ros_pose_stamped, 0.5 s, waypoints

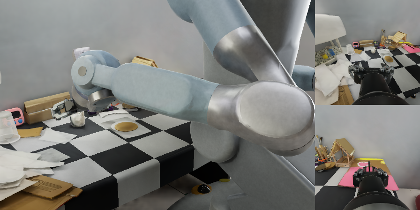R 485 -303 48, 93 3 -37, 3 -100 0, 27. L 295 330 129, 77 -22 -59, -24 -97 5, 104. Camera -520 735 484, 72 -61 -34, -64 -77 1
right_pose: {position: {x: 0.4855, y: -0.3031, z: 0.0478}, orientation: {x: -0.829, y: -0.013, z: -0.559, w: 0.009}}
right_gripper: {position: 0.0270}
left_pose: {position: {x: 0.2948, y: 0.3296, z: 0.1291}, orientation: {x: 0.887, y: -0.099, z: 0.445, w: 0.075}}
left_gripper: {position: 0.1036}

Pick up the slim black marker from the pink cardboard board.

right_pose: {position: {x: 0.5100, y: -0.3049, z: 0.0230}, orientation: {x: -0.829, y: -0.014, z: -0.558, w: 0.009}}
right_gripper: {position: 0.0256}
